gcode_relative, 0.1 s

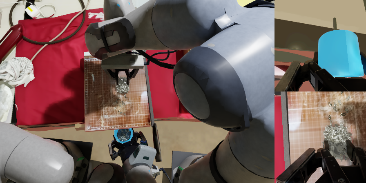R 314 63 66, -42 -4 -91, -14 99 2, 36. L 123 41 -11, 67 33 -66, -45 89 0, 72. Camera -1 -26 907, 31 3 -95, 10 -100 0

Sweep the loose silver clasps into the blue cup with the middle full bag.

T1 G91 G1 X-8.5 Y-0.8 Z-0.6 A0.1 B-0.2 C0.1 S0.0
T2 G91 G1 X0.0 Y0.0 Z0.0 A0.0 B0.0 C0.0 S31.4
